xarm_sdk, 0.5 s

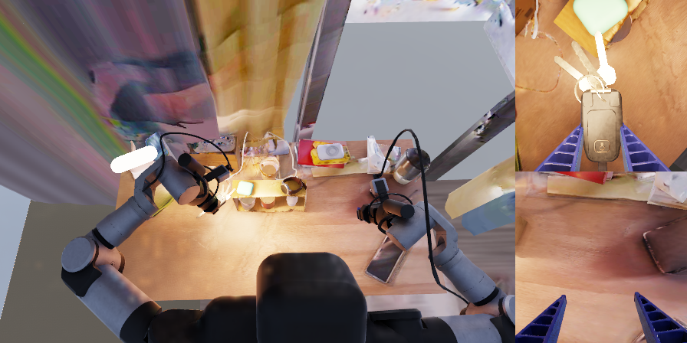R 375 -319 178, 49 9 -87, 18 -98 0, 65. L 391 190 208, 10 -25 -96, -77 -63 9, 35. Camera 67 40 1239, 39 1 -92, -2 -100 -2
right.set_servo_cartesian([374.8, -318.8, 178.2, 179.9, -30.1, 10.2])
right.set_gripper_position(538)
left.set_servo_cartesian([390.7, 190.0, 207.9, 174.7, -14.8, -49.4])
left.set_gripper_position(286)

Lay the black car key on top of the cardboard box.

right.set_servo_cartesian([374.9, -318.7, 178.1, 179.9, -30.1, 10.3])
right.set_gripper_position(536)
left.set_servo_cartesian([442.4, 64.4, 206.2, 170.8, -12.9, -54.8])
left.set_gripper_position(0)
